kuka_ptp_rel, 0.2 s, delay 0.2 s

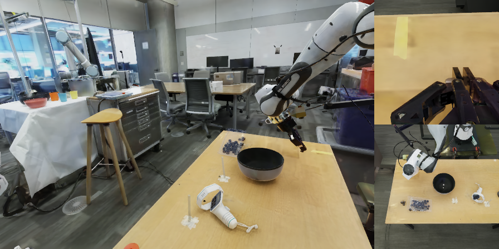R joints -26 53 -16 -86 -10 109 -34, 375 -435 52, -61 0 -79, 1 100 0, 7. Camera 469 504 469, 47 -82 -33, -88 -48 -5

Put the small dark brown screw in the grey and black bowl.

PTP_REL {A1 1.24, A2 -2.11, A3 0.72, A4 -0.93, A5 0.64, A6 0.14, A7 1.16}
GRIP(0.0)
